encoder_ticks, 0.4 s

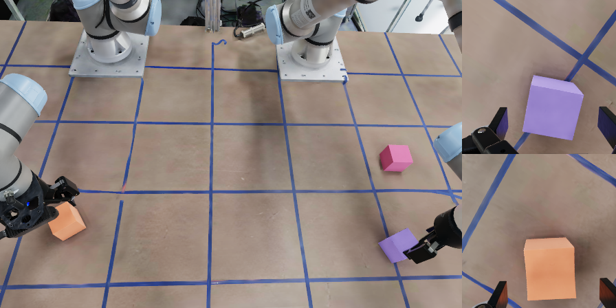R joints 78 -64 94 -122 -90 -44, 642 -372 94, 0 0 -100, 54 -84 0, 86. L joints -70 -129 -75 -65 90 -15, 724 496 89, 0 0 -100, 57 -82 0, 86. Camera 883 -2 795, -50 6 -86, 3 100 6
2936,1324,3118,661,1026,1550,86,1253,585,1191,1306,3072,1878,86

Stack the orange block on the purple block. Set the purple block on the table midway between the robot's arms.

2936,1345,3132,629,1025,1538,86,1249,583,1154,1345,3071,1990,86
